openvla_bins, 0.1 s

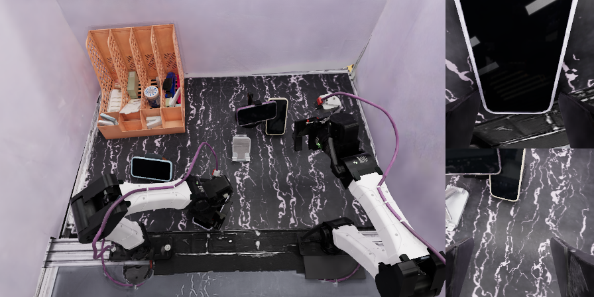R 265 -55 873, -20 -52 83, 97 -22 9, 87. L -59 238 954, 11 35 93, 89 38 -25, 88. Camera 957, -3 -50 -86

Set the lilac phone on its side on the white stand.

128 128 128 128 128 128 255 128 128 128 128 128 128 243
